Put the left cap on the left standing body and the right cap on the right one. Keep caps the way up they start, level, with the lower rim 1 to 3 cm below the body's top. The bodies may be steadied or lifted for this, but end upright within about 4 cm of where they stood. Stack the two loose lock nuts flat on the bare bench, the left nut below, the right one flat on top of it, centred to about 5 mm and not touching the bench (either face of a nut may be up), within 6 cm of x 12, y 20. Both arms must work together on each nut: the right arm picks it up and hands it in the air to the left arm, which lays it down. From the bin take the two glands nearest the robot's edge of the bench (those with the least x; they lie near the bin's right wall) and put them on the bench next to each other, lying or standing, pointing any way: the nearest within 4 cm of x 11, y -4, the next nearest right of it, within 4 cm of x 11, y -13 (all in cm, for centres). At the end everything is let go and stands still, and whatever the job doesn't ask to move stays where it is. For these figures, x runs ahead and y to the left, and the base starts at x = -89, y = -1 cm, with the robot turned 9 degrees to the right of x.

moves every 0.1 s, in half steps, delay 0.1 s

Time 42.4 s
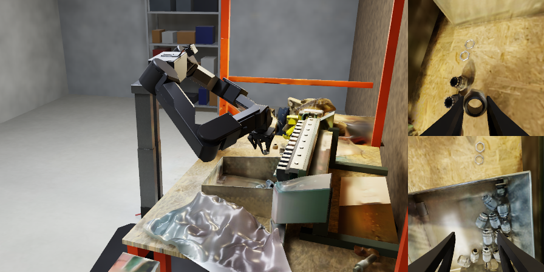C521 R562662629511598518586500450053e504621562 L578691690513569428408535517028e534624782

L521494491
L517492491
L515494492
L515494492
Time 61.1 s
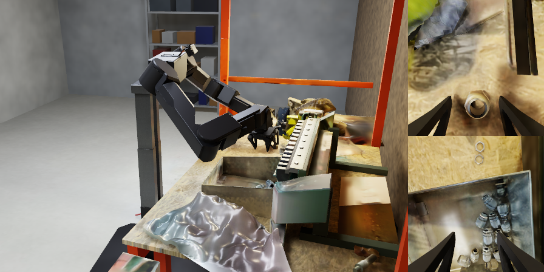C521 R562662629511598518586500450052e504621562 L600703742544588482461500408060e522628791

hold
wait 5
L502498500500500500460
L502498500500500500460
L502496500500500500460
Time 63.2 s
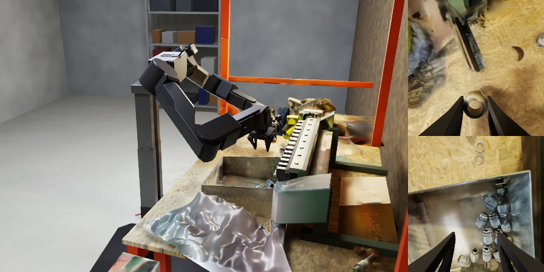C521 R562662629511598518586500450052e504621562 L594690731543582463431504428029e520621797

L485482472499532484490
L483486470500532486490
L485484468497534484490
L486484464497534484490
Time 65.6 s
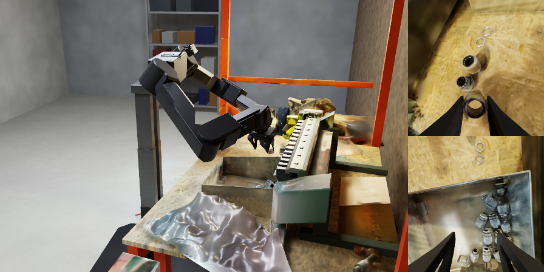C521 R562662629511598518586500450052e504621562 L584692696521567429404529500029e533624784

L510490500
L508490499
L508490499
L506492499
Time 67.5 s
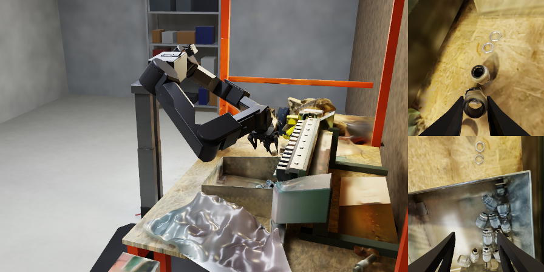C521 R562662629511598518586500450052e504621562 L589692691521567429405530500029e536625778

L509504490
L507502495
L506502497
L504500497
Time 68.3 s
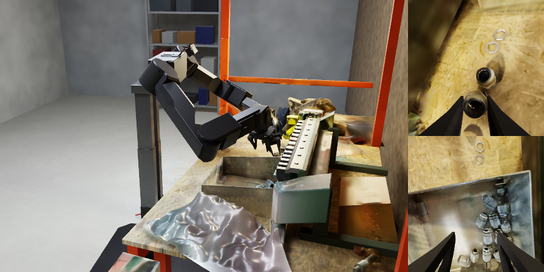C521 R562662629511598518586500450052e504621562 L591694689520570431404529501029e539625774

L503498495512500510490
L502500498512500512490
L502500500512500512490
L504500499512498512490
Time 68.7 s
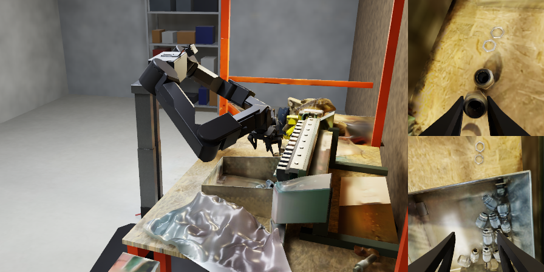C521 R562662629511598518586500450052e504621562 L591694688514577438402521504029e542624771

L504500499512498512490
L502502500512500512490
L502502500514500514490
L502504500514498514490
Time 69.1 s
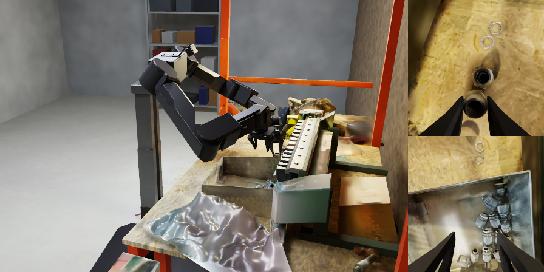C521 R562662629511598518586500450052e504621562 L591695688506584446401511506029e545622767

L504504499512498512490
L500504500507498507490
L502502502
hold
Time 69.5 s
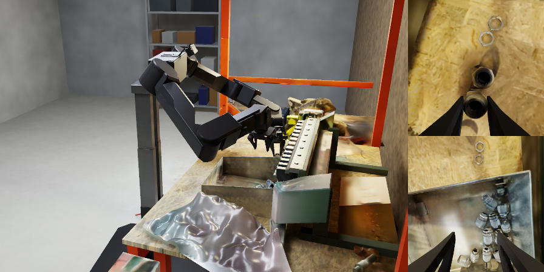C521 R562662629511598518586500450052e504621562 L591695688501588452400504506029e548621763

hold
hold
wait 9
L500502502503500504490
L501506504505500505490
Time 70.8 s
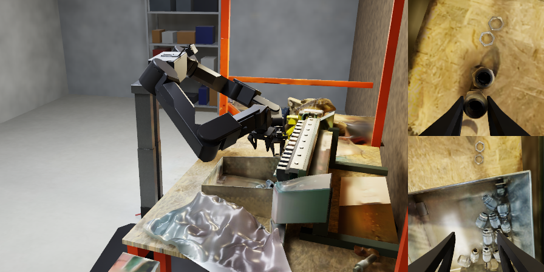C521 R562662629511598518586500450052e504621562 L591695688501588452400504505029e548621762

L505508503505500503490
L505504493
L502502489
L501504492
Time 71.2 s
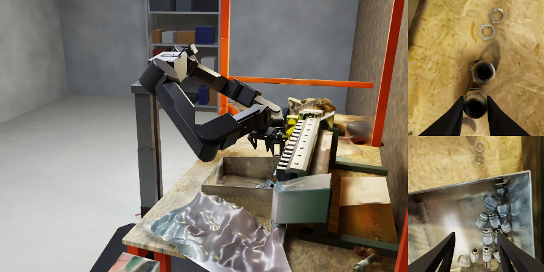C521 R562662629511598518586500450052e504621562 L591698689499589454400501504029e548621762

L501504494
L501504494
L499502494
L499502494
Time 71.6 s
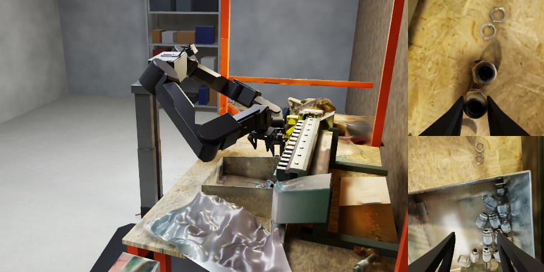C521 R562662629511598518586500450052e504621562 L592698689499589454400501504029e548621761

L499500492
L499500494
L499500492
L499498494
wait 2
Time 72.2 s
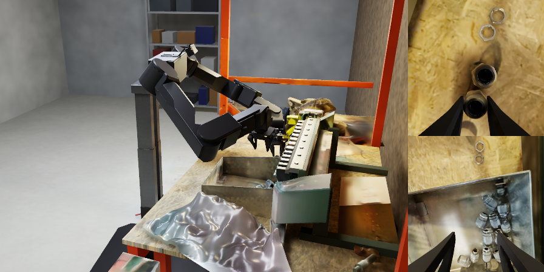C521 R562662629511598518586500450052e504621562 L591699688499589454400501505029e548621760

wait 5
L500498500500500500533
L500498500500500500533
L500498500500500500529
L500498500500500500509
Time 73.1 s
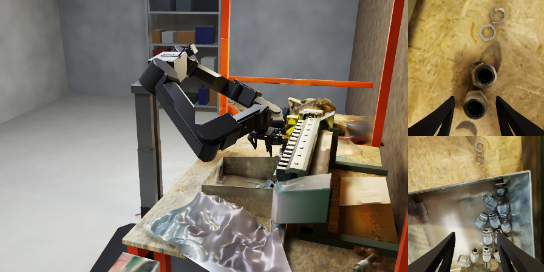C521 R562662629511598518586500450052e504621562 L591699688499589454400501505056e548621760

hold
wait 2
L500468500498500502500
L500436500494498503500
Re509464490 L508432501494498499500
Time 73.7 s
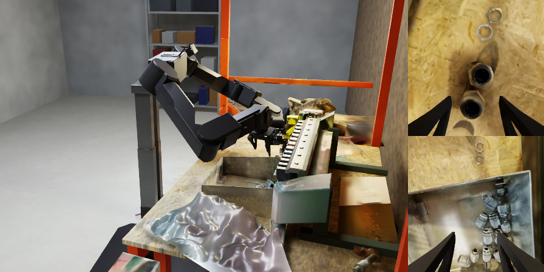C521 R562662629511598518586500450052e504620562 L590697688496589455400498505060e548621761

Re512454488 L512426512483492505500
R500492488 L509426521472486517500
R500494498 L505440542473484519500
R499498504e511458492 L502452550473482519500
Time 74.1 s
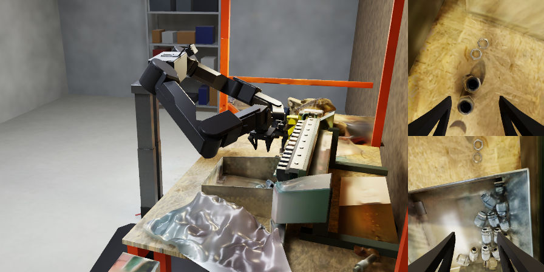C521 R562662628511598517586499449052e505616560 L588685686490581442401489503060e547619765

R497498505e515446492 L494462560473482521496
R500494490 L485474567475482522500
R502496498 L481480570476484524494
Re512460496 L481474568473484523500
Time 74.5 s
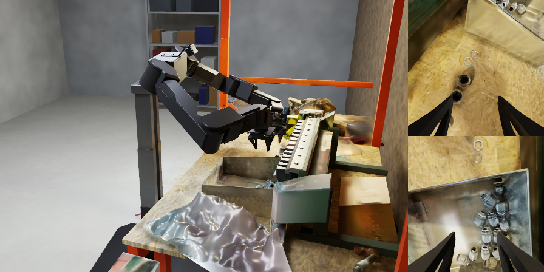C521 R562662628511598517586499449052e507611560 L585676693484564425404474498056e543618774

R514512526498498502500e539460518 L490478560479482518500
R532516537490496504500 L487484557484486517500
R545522564494496503500 L485482547482490515500
R529518552 L492490536491492510500
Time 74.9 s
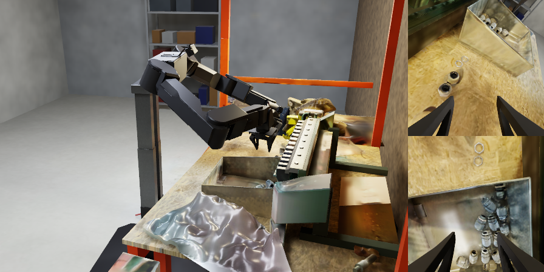C521 R565664634509598516587500451052e512607563 L582670700483548414408461497054e538618781

R531518540496500503500e552470544 L492494540492490511495
R543520540494500503500e559462553 L489484544486488514495
R552522557490496502500 L484490551486488516500
R532516547 L484498541492492511500
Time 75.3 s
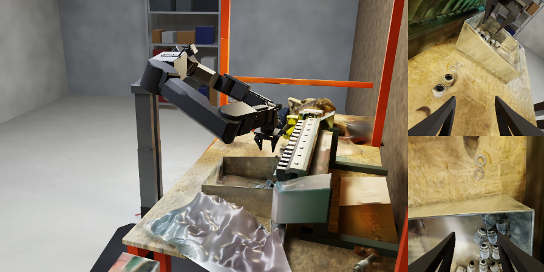C521 R571668643507599512588500453052e522606573 L581666704484536408412453497049e535618784

R529522540496500503500 L486498539492492511500
R541528538492500503500e547474563 L484486541486490514500
R547534553492498503500e556472584 L484490551486488516500
R543536552490496502500 L482488550484490517495
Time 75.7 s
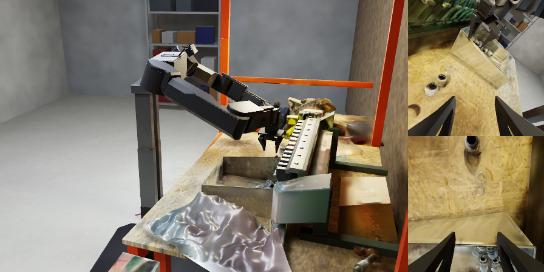C521 R576673652504599509590501455052e531606584 L578663709486525404416445498049e533617787

R541548538492500501500 L481488544485490519495
R535556527492500501500 L484492539486490516500
R522538513494502501500 L485500533495494509500
R515538506494502501500 L491496518495494509500
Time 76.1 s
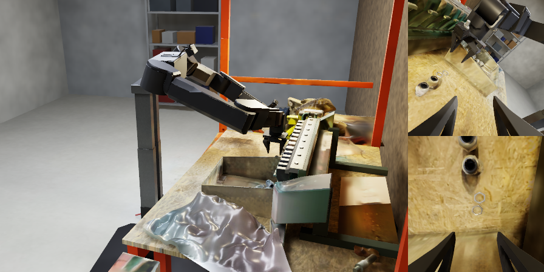C521 R582681661502600506591501458052e537607598 L576660714489511401422437501045e530617790

R515536504494500501500e514494538 L492488511491494509500
R511540508e515494542 L489490508493496509500
R509530509 L489492510495496509500
R513520504496500499500 L492492511495496507500
